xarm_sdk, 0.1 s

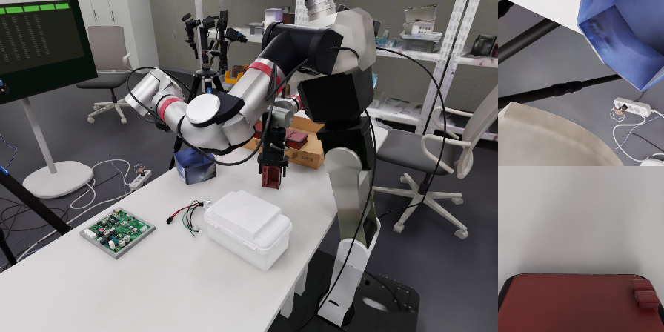R 152 2 65, -2 4 -100, -95 -31 1, 87. L 406 246 325, 35 -66 -67, 4 72 -69, 45. Camera -332 924 745, 46 -71 -53, -84 -54 0
right.set_servo_cartesian([152.2, 2.4, 65.2, 179.4, 2.9, -72.2])
right.set_gripper_position(840)
left.set_servo_cartesian([406.5, 245.6, 325.3, -134.1, 16.5, -167.2])
left.set_gripper_position(436)

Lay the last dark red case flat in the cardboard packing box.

right.set_servo_cartesian([154.0, 3.2, 64.1, 180.0, 0.3, -72.6])
right.set_gripper_position(848)
left.set_servo_cartesian([406.3, 245.6, 325.1, -134.0, 16.5, -167.2])
left.set_gripper_position(0)
